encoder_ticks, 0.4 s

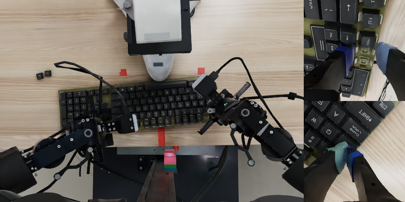R joints 5 46 -48 99 33 0 -44, 197 -135 39, 21 18 -96, 70 -71 2, 0. L joints -17 -52 67 109 -20 -16 62, 138 153 43, 5 -1 -100, -99 -15 -4, 24. Camera 147 -7 853, 7 4 -100, -1 -100 -4
2109,2573,1500,3175,2419,2047,1545,0,1853,1455,2814,3283,1819,1867,2753,24

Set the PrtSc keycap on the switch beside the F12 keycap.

2106,2572,1496,3173,2420,2046,1537,0,1855,1456,2820,3283,1824,1873,2749,19
